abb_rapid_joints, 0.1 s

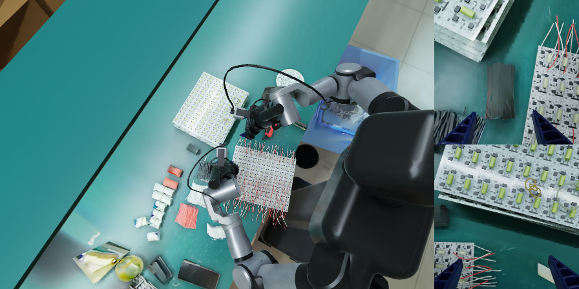R joints -34 -47 38 -119 -36 81 -50, 398 -154 125, 45 15 -88, 32 -95 0, 80. L joints -32 27 -33 -92 51 63 113, 394 9 62, 22 -56 -79, -88 -47 9, 54. Camera 314 228 1143, 13 -24 -96, -87 -49 0
T_ROB_R: MoveAbsJ [-34.3,-46.6,38.0,-118.9,-36.0,81.2,-50.4], vmax, fine, tool0;
T_ROB_R: g_MoveTo 79.6;
T_ROB_L: MoveAbsJ [-31.6,27.1,-32.7,-91.8,50.9,63.1,112.8], vmax, fine, tool0;
T_ROB_L: g_MoveTo 53.5;

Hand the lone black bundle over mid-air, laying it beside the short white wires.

T_ROB_R: MoveAbsJ [-36.6,-43.3,40.2,-117.4,-34.9,83.2,-49.8], vmax, fine, tool0;
T_ROB_R: g_MoveTo 79.8;
T_ROB_L: MoveAbsJ [-31.8,29.6,-29.8,-94.3,56.4,68.1,110.7], vmax, fine, tool0;
T_ROB_L: g_MoveTo 54.2;
